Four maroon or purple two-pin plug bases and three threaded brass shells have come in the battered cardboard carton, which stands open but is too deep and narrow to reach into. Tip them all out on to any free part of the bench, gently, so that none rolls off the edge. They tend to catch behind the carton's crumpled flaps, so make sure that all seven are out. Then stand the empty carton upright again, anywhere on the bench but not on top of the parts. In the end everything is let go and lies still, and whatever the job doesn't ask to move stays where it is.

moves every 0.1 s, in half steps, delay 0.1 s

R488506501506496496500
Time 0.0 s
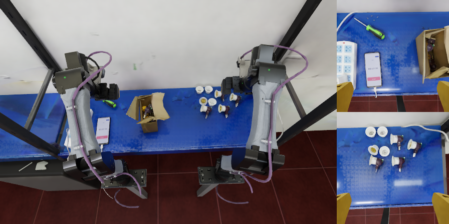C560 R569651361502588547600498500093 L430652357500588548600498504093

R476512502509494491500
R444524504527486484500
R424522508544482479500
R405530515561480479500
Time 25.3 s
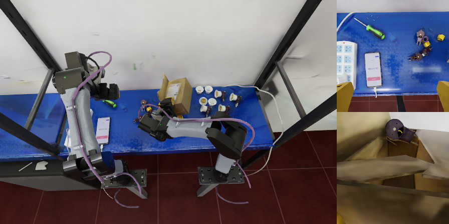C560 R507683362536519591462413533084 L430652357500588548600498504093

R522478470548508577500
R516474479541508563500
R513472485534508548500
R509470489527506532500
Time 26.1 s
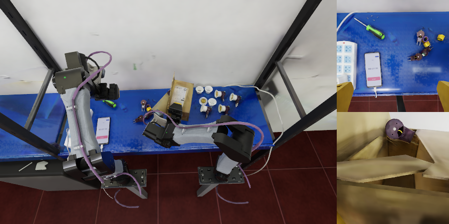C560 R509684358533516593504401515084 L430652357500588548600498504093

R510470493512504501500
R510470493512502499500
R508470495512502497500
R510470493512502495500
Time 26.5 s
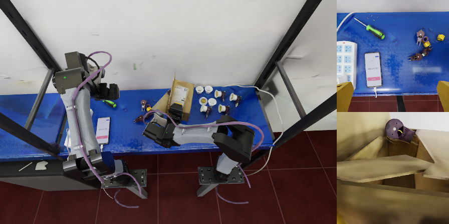C560 R509684358533516593507401514084 L430652357500588548600498504093

R510470495512502497500
R510470493512502497500
R510470493512504497500
R508470495512504497500
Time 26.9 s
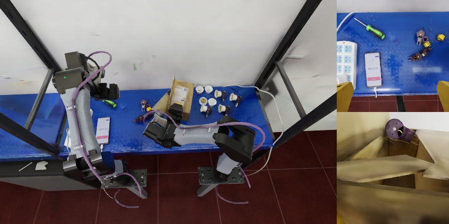C560 R509684358532516593506401514084 L430652357500588548600498504093

R508470495510504497500
R508470495510502495500
R508470495510502495500
R508470495510502495500
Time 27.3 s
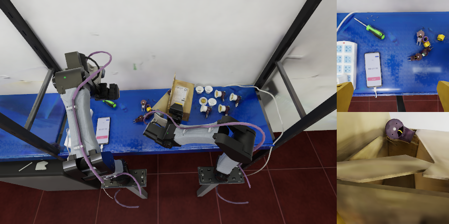C560 R510684358532515593507401514084 L430652357500588548600498504093

R508472495510504497500
R510472495510504497500
R510472493510504497500
R508472495510504497500
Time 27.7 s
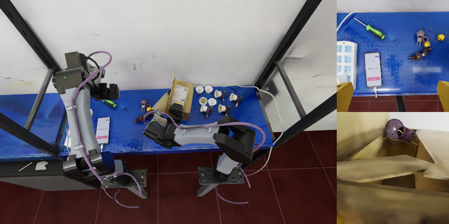C560 R509684358532515593507401514084 L430652357500588548600498504093

R508472495510504495500
R506470496510502495500
R506470496510502495500
R506470496510502495500
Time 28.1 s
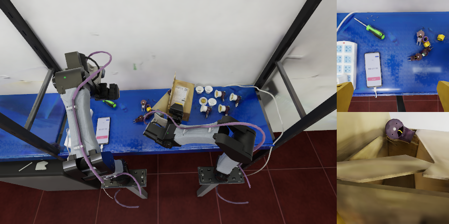C560 R510684358532515593507401514084 L430652357500588548600498504093

R506472496510502497500
R506472496510504497500
R508472495510504497500
R508472495510504497500
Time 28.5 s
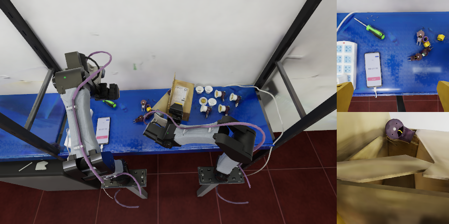C560 R510684358532515593507401514084 L430652357500588548600498504093

R506470496510502497500
R506470496510502495500
R506470496510502495500
R506470496510502497500
